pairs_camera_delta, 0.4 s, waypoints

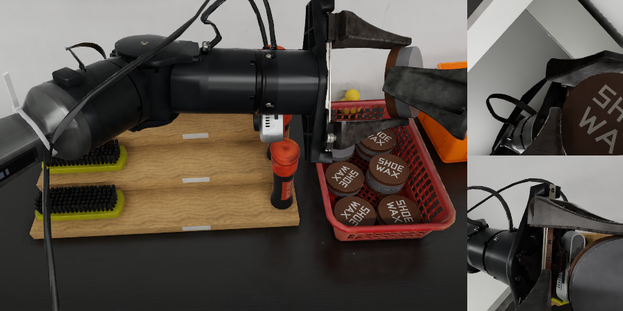R 163 -67 356, -78 -37 50, 58 -13 80, 85. L 146 -67 364, 99 -2 11, -1 -100 -9, 66. Camera 569, -4 -66 -75

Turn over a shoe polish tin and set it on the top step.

R: position x=+18 y=+4 z=-5 rotation rx=-3.0 ry=+2.2 rz=+0.9 grip=-1 | L: position x=-17 y=+0 z=+12 rotation rx=+1.4 ry=-0.3 rz=+0.9 grip=-11
